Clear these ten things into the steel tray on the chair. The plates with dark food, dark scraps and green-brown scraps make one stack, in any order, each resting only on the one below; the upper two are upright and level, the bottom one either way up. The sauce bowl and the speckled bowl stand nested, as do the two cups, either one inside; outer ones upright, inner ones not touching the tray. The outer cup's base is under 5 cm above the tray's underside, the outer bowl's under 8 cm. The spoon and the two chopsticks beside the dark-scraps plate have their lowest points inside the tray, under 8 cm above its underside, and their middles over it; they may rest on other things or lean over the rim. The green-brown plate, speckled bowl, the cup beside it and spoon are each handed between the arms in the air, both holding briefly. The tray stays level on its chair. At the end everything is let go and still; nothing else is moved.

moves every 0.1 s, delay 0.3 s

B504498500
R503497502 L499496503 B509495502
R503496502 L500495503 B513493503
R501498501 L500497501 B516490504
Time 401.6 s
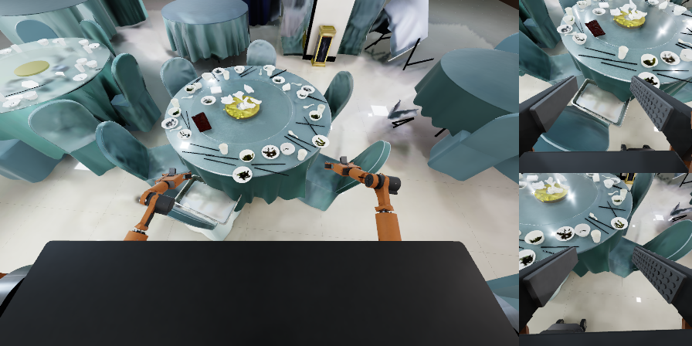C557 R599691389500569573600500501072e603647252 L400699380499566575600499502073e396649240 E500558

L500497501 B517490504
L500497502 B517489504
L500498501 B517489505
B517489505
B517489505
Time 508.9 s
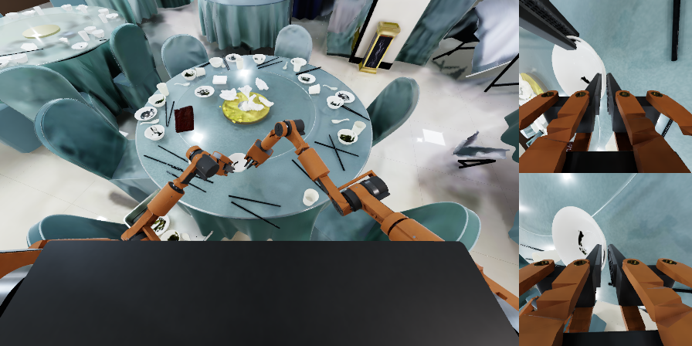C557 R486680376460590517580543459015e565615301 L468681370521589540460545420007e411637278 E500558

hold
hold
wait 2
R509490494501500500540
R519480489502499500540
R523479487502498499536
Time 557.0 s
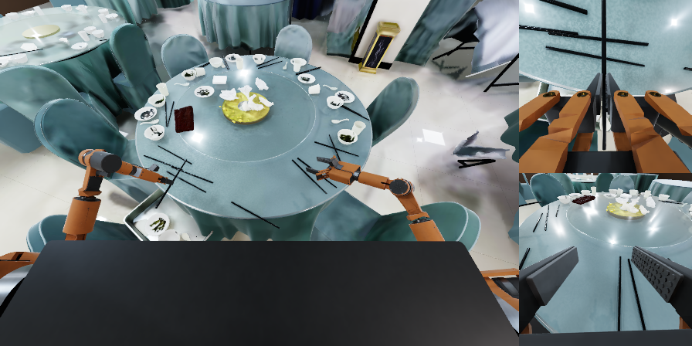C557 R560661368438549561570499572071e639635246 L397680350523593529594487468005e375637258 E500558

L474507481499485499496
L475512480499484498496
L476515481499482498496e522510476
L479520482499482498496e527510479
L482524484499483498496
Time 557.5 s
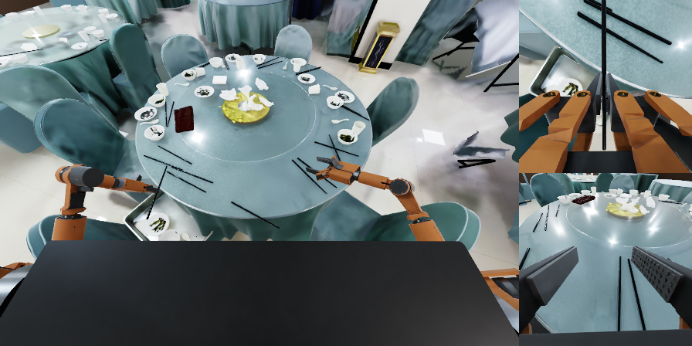C557 R560661368438549561570499572071e639635246 L383682340517593532599484495005e377640245 E500558

L487529487499485498496
L492532490499487498496
L493530491499488499496
L497531494500489499496e530505493
L501534497500489499496e532505496
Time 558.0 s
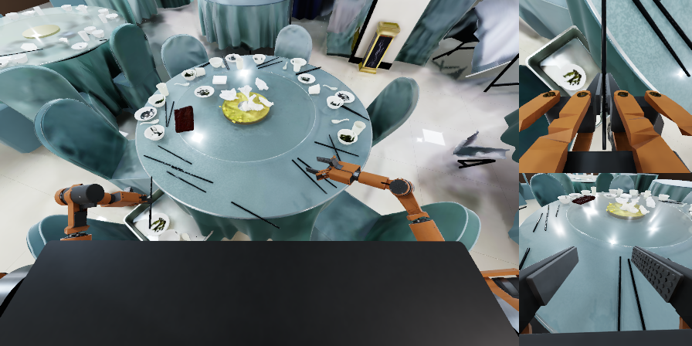C557 R560661368438549561570499572071e639635246 L373694332510593536595480525005e388644235 E500558

L503534498499489498496
L504533499499490498496
L505533499500491499496
L505533500500491499496
L505533500499491499496
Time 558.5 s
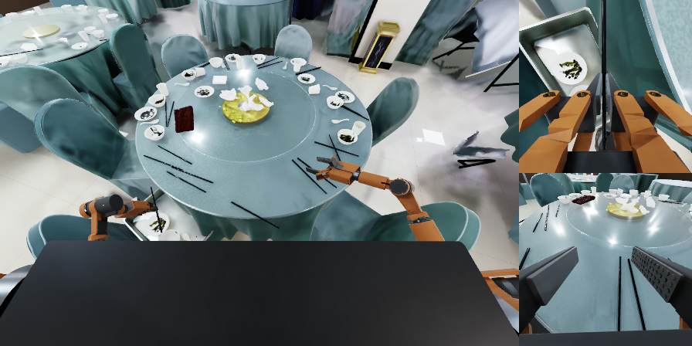C557 R560661368438549561570499572071e639635246 L372712330504593537586478545005e402646231 E500558

L506534500499491499496
L506533501500491499496
L506533501500491499496
L506533501499491499496
L505532501499491499496e501500505
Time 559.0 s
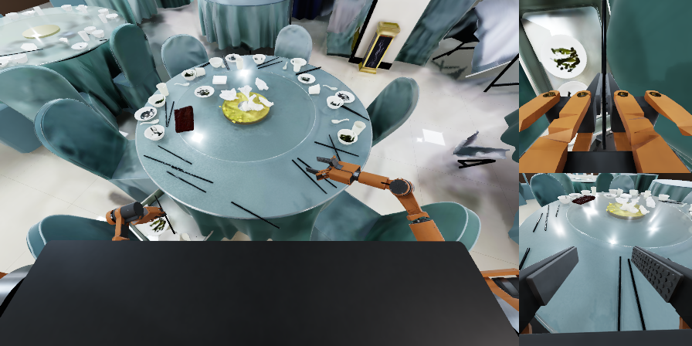C557 R560661368438549561570499572071e639635246 L375730330499593536576477560005e411646232 E500558

L505532501500491499496e498500504
L504533500500492500496
L505534499499491499496
L503533501500495499496
L501532502e486500510
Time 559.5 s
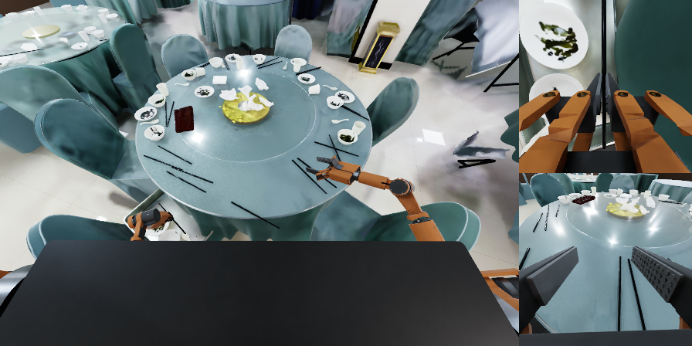C557 R560661368438549561570499572071e639635246 L377749330495594535564476573005e415646236 E500558

L501529501e485500510
L500518500
L499514501
L499516500
L500514501
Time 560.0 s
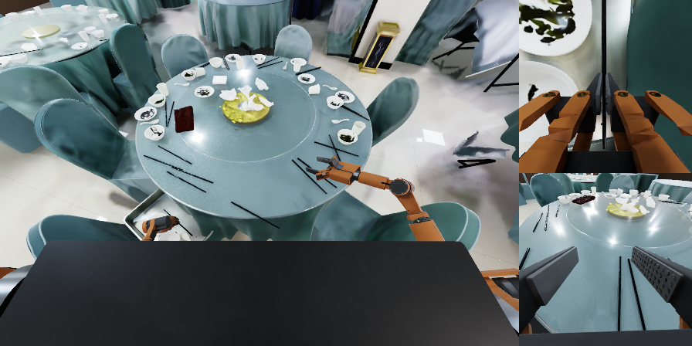C557 R560661368438549561570499572071e639635246 L379766329494594534558476578005e413646242 E500558

L500511501
L499508501
L499507500
L500506500
L500505500
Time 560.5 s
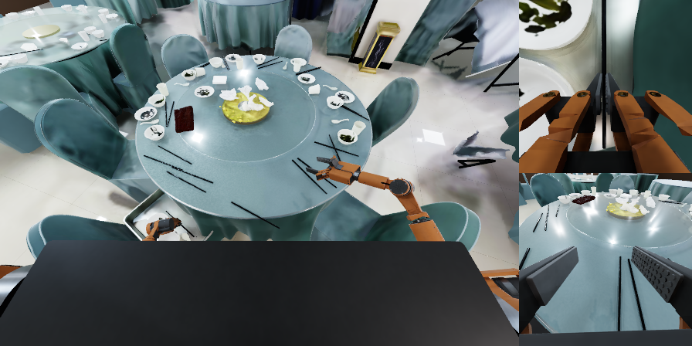C557 R560661368438549561570499572071e639635246 L379773330493594534558476578005e410646247 E500558

L500505501
L500505500
L500504501
L500502500
L499501500e494501498
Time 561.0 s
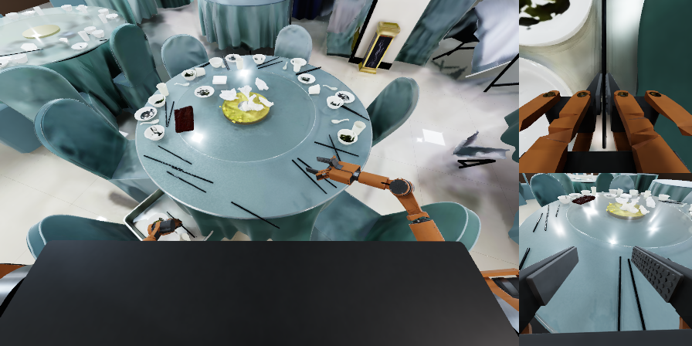C557 R560661368438549561570499572071e639635246 L379776330493594534558476577005e409645249 E500558

L499501500e494501498
hold
hold
hold
L500500500500499500514
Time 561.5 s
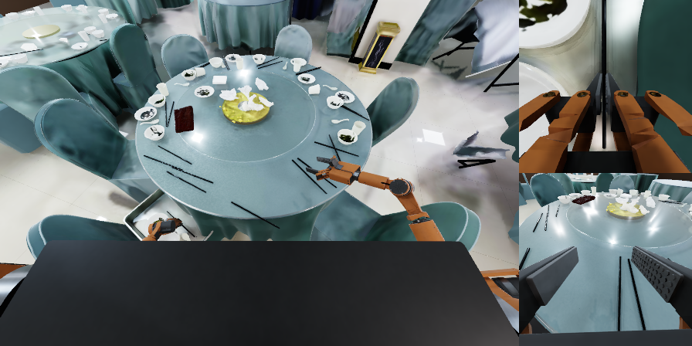C557 R560661368438549561570499572071e639635246 L379776331493594534559476577005e407645250 E500558

L500500500500499500513
L500500500500500500511
hold
hold
hold
hold
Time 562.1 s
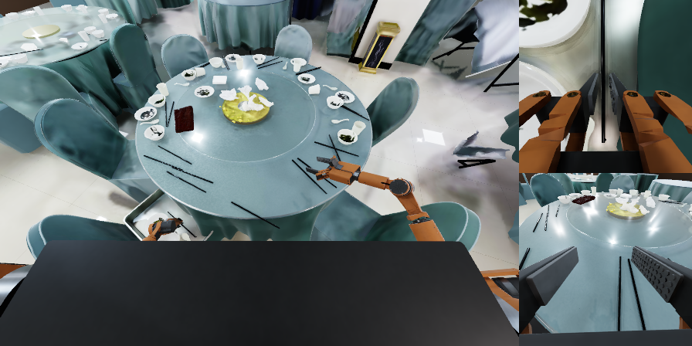C557 R560661368438549561570499572071e639635246 L379776331493594534558476578016e408645249 E500558

L501486496
L501472491
L502460492
L500450496
L497447500499500500508
L494448503499500500508
L492448505500500500506e491501489
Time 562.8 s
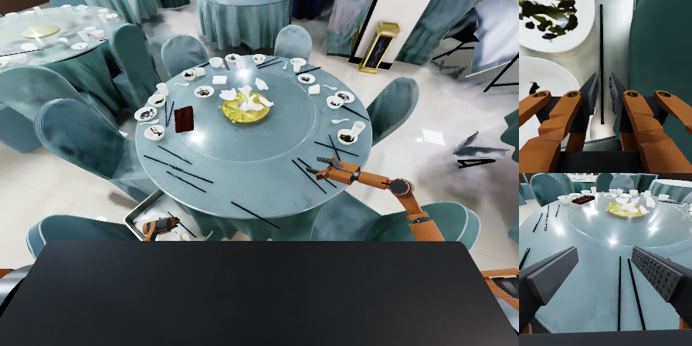C557 R560661368438549561570499572071e639635246 L379762328493594534558476578016e412646239 E500558

L491448506e486501492
L489448506
L490447507
L490447508
L490448508
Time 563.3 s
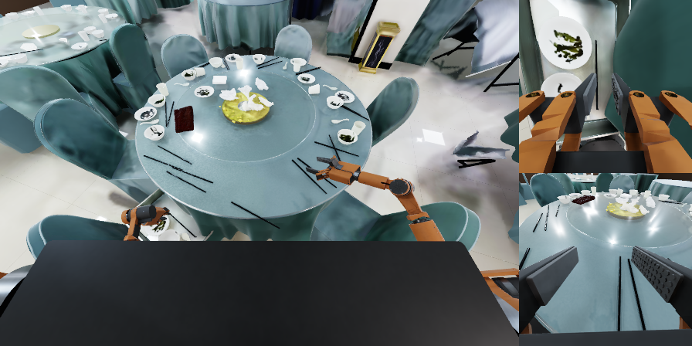C557 R560661368438549561570499572071e639635246 L375733331493594533558477578023e411647233 E500558

L490447508
L490447508
L489447509
L489446509
L490448508
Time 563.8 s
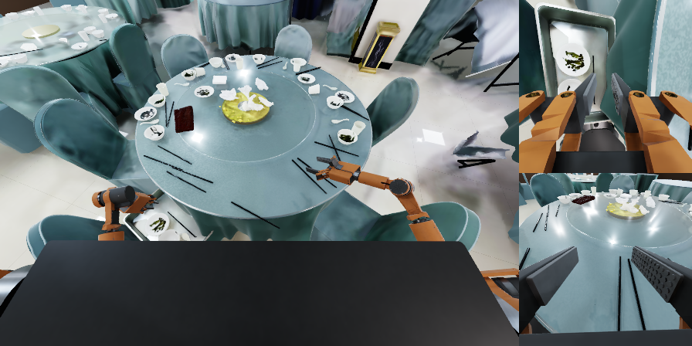C557 R560661368438549561570499572071e639635246 L370704335493594533558477578023e406646240 E500558

L490450508
L494472505e498495523
L498493502e506499508
hold
hold
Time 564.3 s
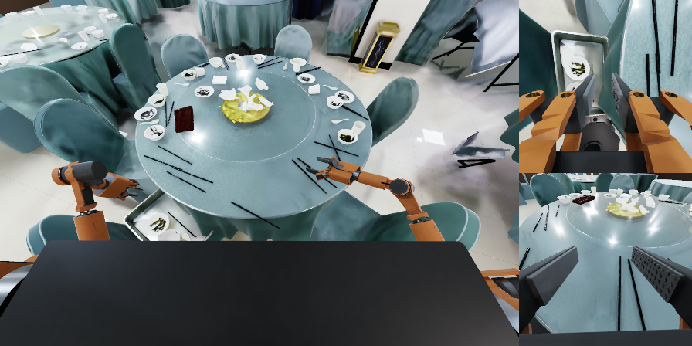C557 R560661368438549561570499572071e639635246 L364678339493594534559477578023e398644254 E500558

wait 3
L503501502500502500500e501500501
L513501508500507500500e501500503
L526502516500514500500e501499506
L540503523500521500500e502498509
L552503527500526501500e503498512
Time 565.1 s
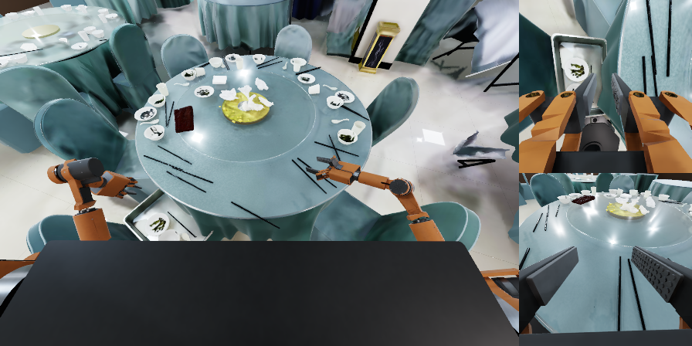C557 R560661368438549561570499572071e639635246 L366677340494594534562477575023e400643257 E500558

L562502528501531501500e504497514
L572501526502536501500e505496516
L581501523502540502500e506495518
L587501517503543503500e506494520
L590500509504545503500e507494520
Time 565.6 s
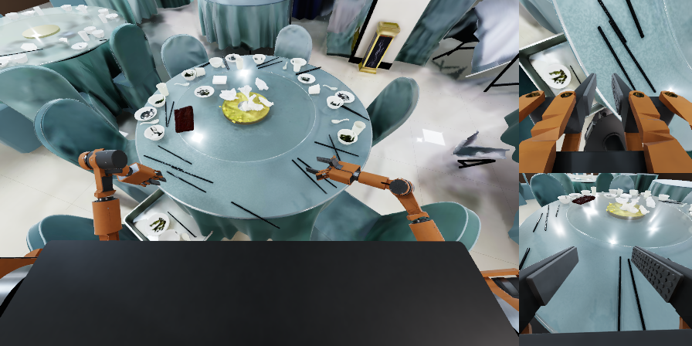C557 R560661368438549561570499572071e639635246 L392678353509594534590478538023e401642263 E500558

L591500501504546503500e508493522
L590501492504547503500e509492522
L586502483505547504500e509491521
L579504475505546504500e509491520
L571505469505545503500e510491520
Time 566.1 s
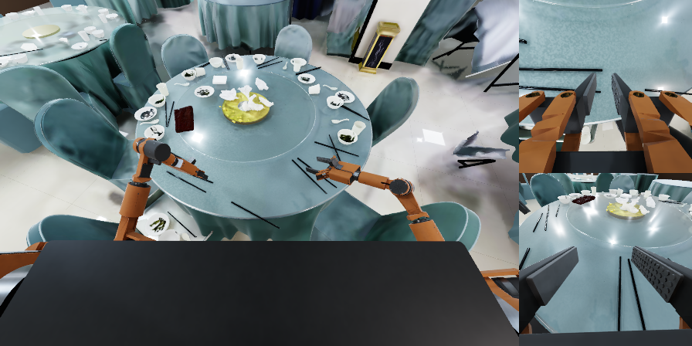C557 R560661368438549561570499572071e639635246 L441679358529593522587484453023e404639274 E500558

L562507466505543503500e510490519
L552509463504540504500e511490518
L542509462503537504500e511490516
L534510465503534503500e509491514
L526510468503530503500e508492512
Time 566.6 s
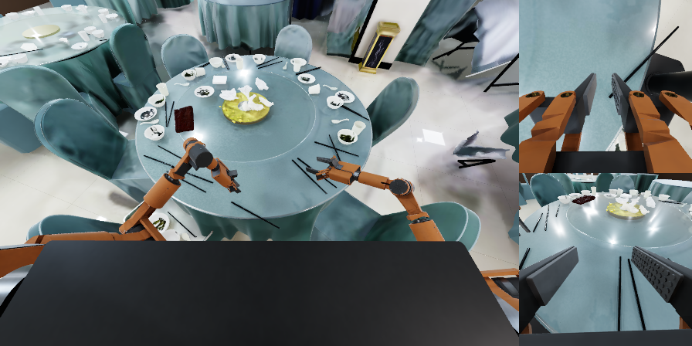C557 R560661368438549561570499572071e639635246 L480682343533594502519495402023e409634284 E500558

L518509472502525503500e507493510
L512508478501520502500e505495507
L507506484501514501500e503496505
L504503491501507501500e502498503
L502501497e502499501
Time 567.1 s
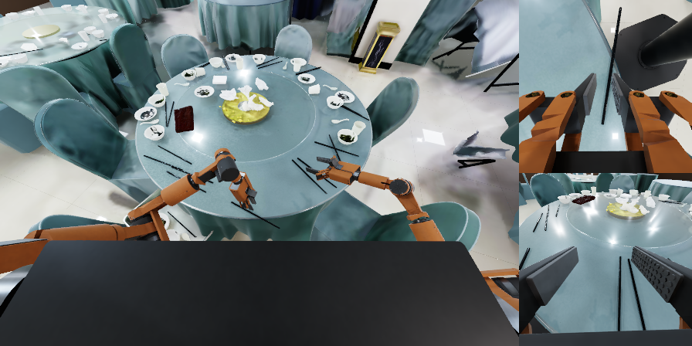C557 R559661368438549561570499572071e639635246 L495688325525596489462500408023e414629291 E500558

hold
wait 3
L499515500
L498529501500501500500
L498519500
L499511500e509510485
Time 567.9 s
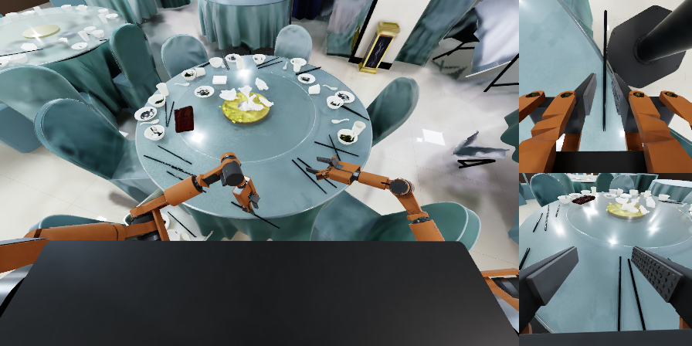C557 R559661368438549561570499572071e639635246 L497690322523597488453500412023e415629292 E500558

L500514500e511511482
L501513497
L500510499
L500505500
Le503502496
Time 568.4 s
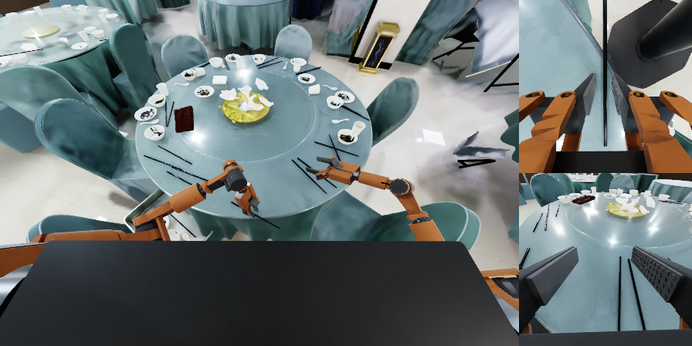C557 R559661368438549561570499572071e639635246 L497699322523597488452500413023e417632286 E500558

L500500500500500500477e503502496
L501500499499500499477
L500500500500500500488
hold
hold
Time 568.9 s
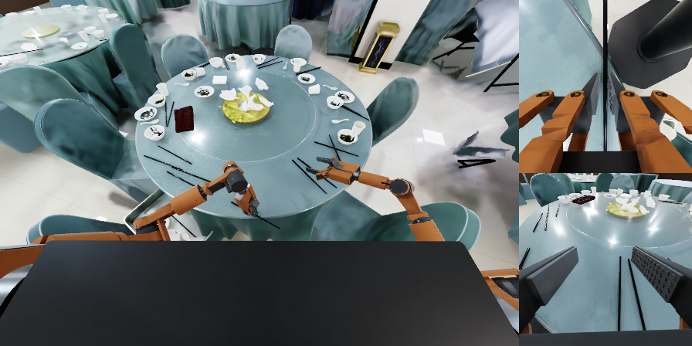C557 R559661368438549561570499572071e639635246 L497701322523597488452500412009e418633285 E500558

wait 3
L500494500
L500488500
L499482500
L500476500
L500485500
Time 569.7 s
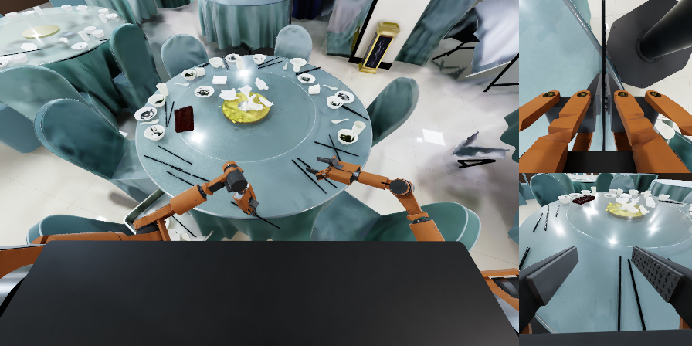C557 R559661368438549561570499572071e639635246 L496701322522597487452500412005e418633285 E500558

L500496500e504501497
Le504502497
hold
hold
hold
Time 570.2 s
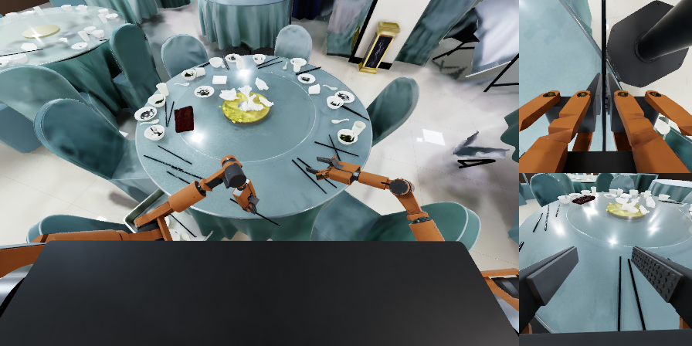C557 R559661368438549561570499572071e639635246 L496693322522597488452500412005e419632286 E500558

L492494501499492499496
L484487502498484498496
L480487502499482498496
L480488503499481498496
L479491504499482498496
L478492505499482498496
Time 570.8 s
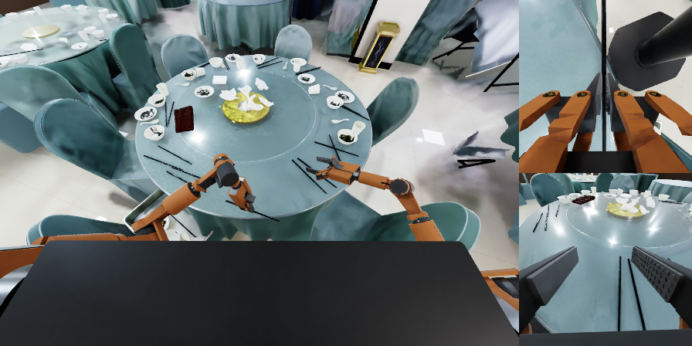C557 R559661368438549561570499572071e639635246 L492689322526596490466499406005e416635283 E500558

L475494508499482498496
L472497511499482498496
L470500513498481498496
L470502514498481498496e484504488
L470502515499482498496e485504488
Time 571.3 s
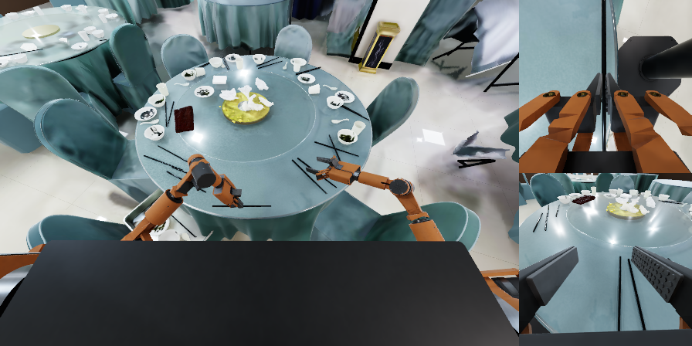C557 R559661368438549561570499572071e639635246 L480684326532595499502498400005e409639274 E500558

L470502515499482499496
L471502514499481499496
L471502514499482498496
L470502514499482498496
L470502515499481498496
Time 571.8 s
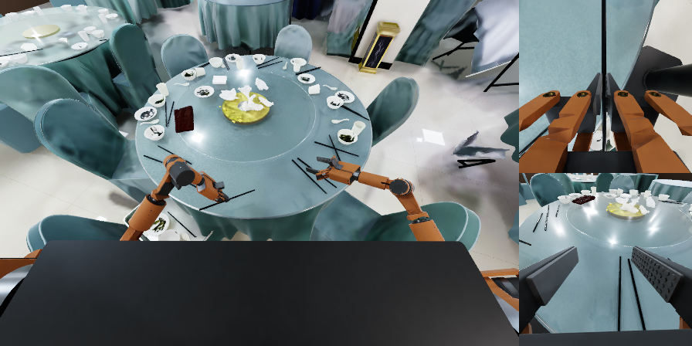C557 R559661368438549561570499572071e639635246 L464685333534594508537494407005e403642267 E500558

L470502513499481498496
L470502511499482498496
L470502509498482498496
L469502508498481498496
L469502506499481498496
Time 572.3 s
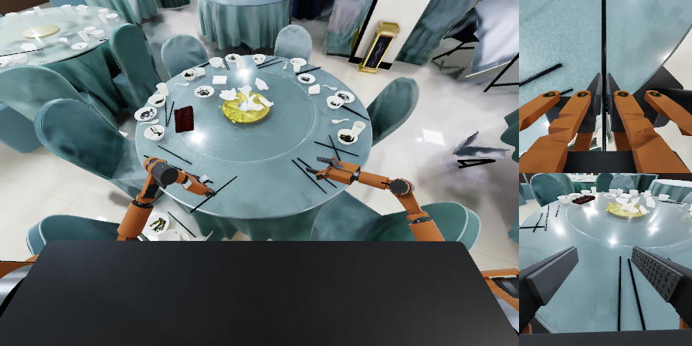C557 R560661368438549561570499572071e639635246 L447686341533593518567491427005e400643260 E500558

L470502505499482498496
L468501503499483498496
L467501502499483499496
L481501501499490500496e508501495
L484501499499493499496e508501495
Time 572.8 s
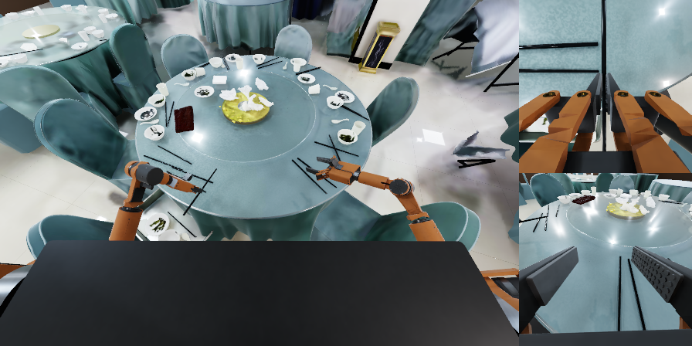C557 R560661368438549561570499572071e639635246 L430687345528592527588486455005e400645255 E500558

L479501499499490498496
L480501499500490499496
L489501499500495500496
L491501499500496500496
L489500498500495499496
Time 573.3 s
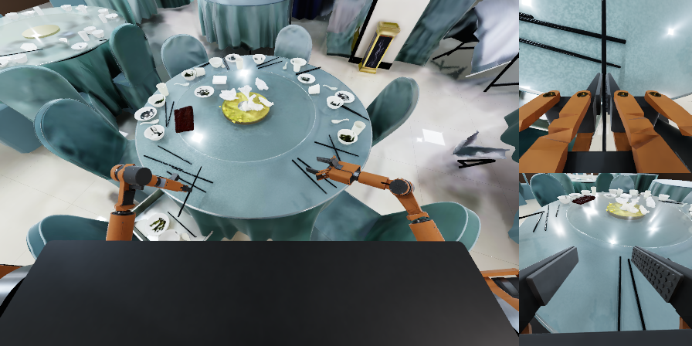C557 R560661368438549561570499572071e639635246 L418687345524592531595484475005e402645251 E500558

L490500498499496500496
L492501498499496500496e509500500
L493501499500497500496e510501499
L495500499500497499496
L495500499
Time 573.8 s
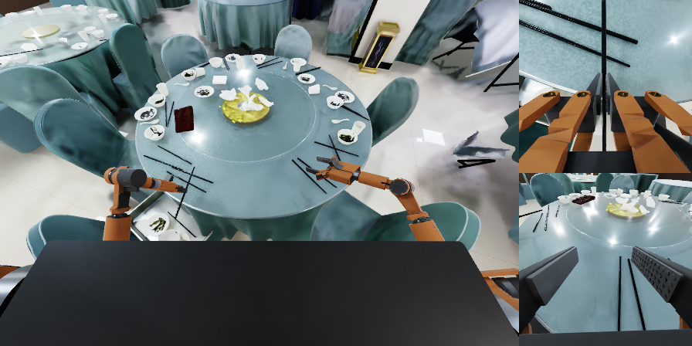C557 R560661368438549561570499572071e639635246 L413687344522592532597483484005e403646249 E500558

L495500499500498500496
L495500499500497500496
L496501499
L498501499
Le505500502
